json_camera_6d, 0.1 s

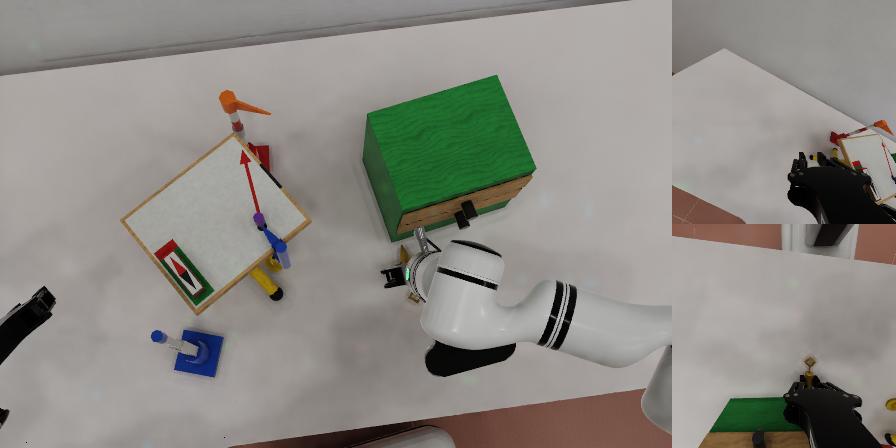R 100 61 938, -6 2 100, -97 24 -7, 16. L -314 86 706, -4 -28 96, 82 -55 -13, 27. Camera 935, 0 -26 -97
{"right": {"position": [0.100, 0.061, 0.938], "rotation": [0.243, 0.970, -0.001, -0.968, 0.243, -0.066], "gripper": 0.016}, "left": {"position": [-0.314, 0.086, 0.706], "rotation": [-0.566, -0.784, -0.256, 0.823, -0.552, -0.131], "gripper": 0.027}}

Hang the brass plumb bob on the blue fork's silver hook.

{"right": {"position": [0.099, 0.060, 0.938], "rotation": [0.241, 0.970, 0.003, -0.968, 0.241, -0.066], "gripper": 0.000}, "left": {"position": [-0.314, 0.086, 0.706], "rotation": [-0.566, -0.784, -0.255, 0.823, -0.552, -0.131], "gripper": 0.027}}
